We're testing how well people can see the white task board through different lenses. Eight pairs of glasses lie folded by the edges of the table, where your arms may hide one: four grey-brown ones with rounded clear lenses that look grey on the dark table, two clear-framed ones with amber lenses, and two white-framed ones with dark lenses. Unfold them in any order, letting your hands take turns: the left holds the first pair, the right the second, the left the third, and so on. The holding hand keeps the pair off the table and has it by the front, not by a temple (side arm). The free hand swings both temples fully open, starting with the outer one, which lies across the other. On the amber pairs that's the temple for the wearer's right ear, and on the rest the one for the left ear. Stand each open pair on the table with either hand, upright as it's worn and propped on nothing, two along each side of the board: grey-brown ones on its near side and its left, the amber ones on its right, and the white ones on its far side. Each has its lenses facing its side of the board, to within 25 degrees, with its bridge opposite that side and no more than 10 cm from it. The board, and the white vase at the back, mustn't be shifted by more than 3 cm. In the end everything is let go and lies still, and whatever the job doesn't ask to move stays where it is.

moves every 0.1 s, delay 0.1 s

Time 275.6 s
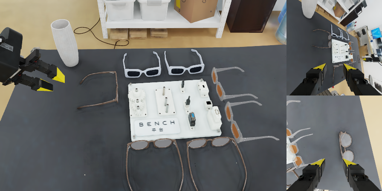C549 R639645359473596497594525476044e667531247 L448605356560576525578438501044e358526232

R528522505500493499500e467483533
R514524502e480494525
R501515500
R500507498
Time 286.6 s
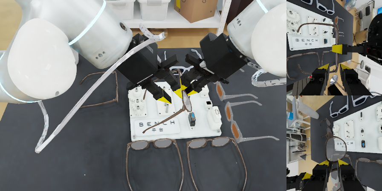C549 R525614355443582500582557501016e620510262 L521606344560580495580440500026e382528279

L515508507503501507494
L510514502
L508515500
L505509499499500501488
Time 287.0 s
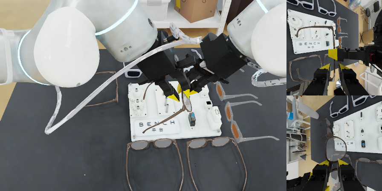C549 R525614355443582500582557501016e620510262 L526608347552586497586448497021e392524280

L502505499499500500488
L501502500500500500485
L500502500500500500491
hold
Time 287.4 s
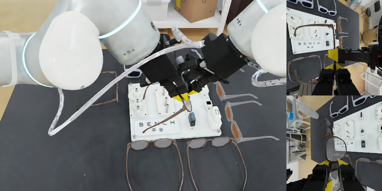C549 R525614355443582500582557501016e620510262 L526610347551586497586449497004e393525281

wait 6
R499500500500500500529
R499500500500500500529
R500500500500500500523
R503502501499501500506
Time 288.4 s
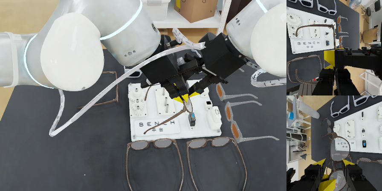C549 R524614355443582500582557501041e620510262 L527610346551586496586449497004e393525282

R502502501 L500498501
R502502500 L500498501
R501501500 L500498501
R508489500 L500498501
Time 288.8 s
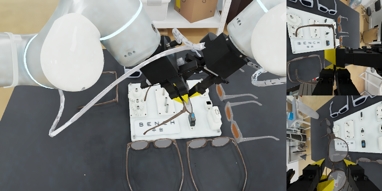C549 R525614355443582500582557501044e621510261 L527611346551586496586449497004e393525282

R516478499 L500498501
R531471502503501501500 L491506501500499503497
R542472502505503502500 L482513502500499507497
R557486500507506504500 L468525503500499512497
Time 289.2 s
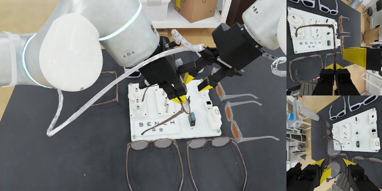C549 R534607356444583502583556501044e631511256 L524612346549587496587451498004e393524281

R567497499509507505500 L459531505501498515497
R568506494507507505500 L451537506501497517497
R563508492507507506500 L448539507501497519497
R545506492505505506500 L447540507500497519497
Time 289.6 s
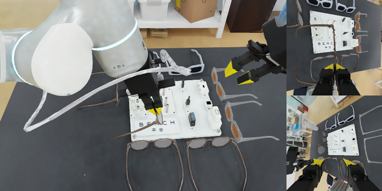C549 R562603358443579521581559501044e659525244 L505628348525597498597475500004e394522278

R531507492502503506500 L449540506500497519497
R515503496501501502500 L452542505500497518497
R504500498 L455543504500498517497
L470543502500499512497
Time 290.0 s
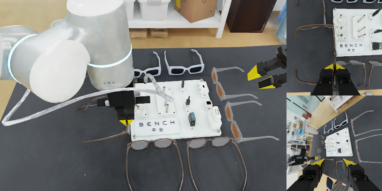C549 R570605356440576524578562500044e673537239 L487642350503600499600497503004e398521278

L483542500500500507497
L494533498
L496526497
Re496496498 L499517498
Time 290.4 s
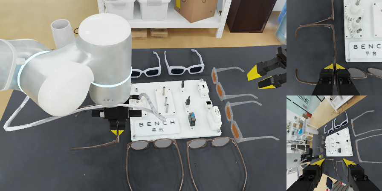C549 R570605356440576524578562500044e673537239 L481655351494600500600506504004e402522282

Re496495498 L499513498
L500508498
L500505498
L500503498
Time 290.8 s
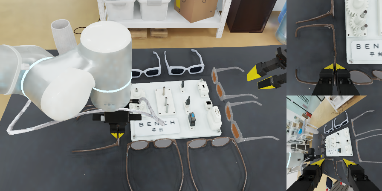C549 R569605356440576524578562501044e672536238 L481658350494600500600506504004e403524284

L500502499
hold
hold
hold
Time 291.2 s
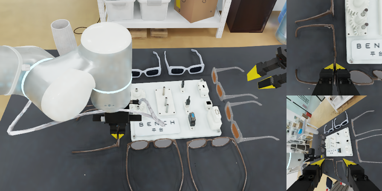C549 R570605356440576524578562501044e672536238 L481659350494600500600506504004e403524284

L500500500500500500517
L500500500500500500517
L500500500500500500513
hold
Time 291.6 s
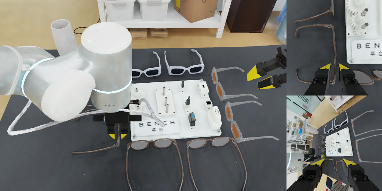C549 R569605356440576524578562501044e672536238 L481659350494600500600506504018e403524284

hold
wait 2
L501489500
L501478500
L504463502
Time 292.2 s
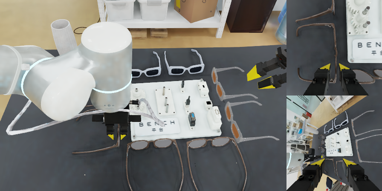C549 R569605356440576524578562501044e672536238 L480658349493600498600507504019e403523283

L506455504
L507448504502500498521
L506446504502500498521
L505455504502500499511
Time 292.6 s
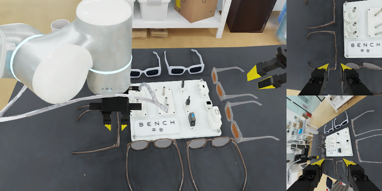C549 R569605356440576524578562501044e672536238 L481640349493600498600507504039e400519276

L505466505
L504482503
L503491502
L501496500
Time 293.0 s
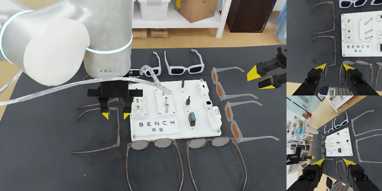C549 R569605356440576524578562501044e672536238 L482632350494600499600506504039e399517272

L501497500
L501498500
hold
hold
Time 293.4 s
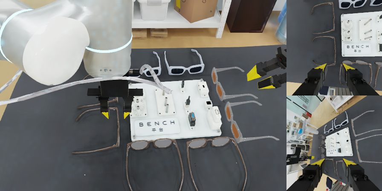C549 R569605356440576524578562501044e672536238 L482632350494600499600506504039e399517271

hold
hold
hold
hold
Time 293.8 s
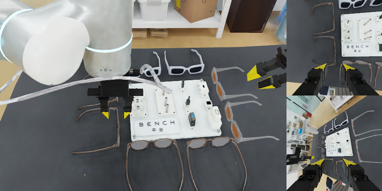C549 R569605356440576524578562501044e672536238 L482632350494600499600506504039e399517271

hold
hold
hold
hold
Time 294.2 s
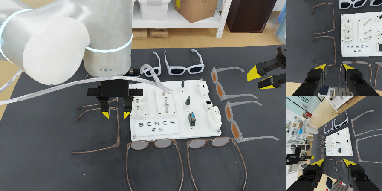C549 R569605356440576524578562501044e672536238 L482632350494600499600506504039e399517271

hold
hold
hold
hold
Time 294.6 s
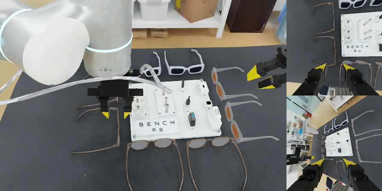C549 R569605356440576524578562501044e672536238 L482632350494600499600506504039e399517271

done
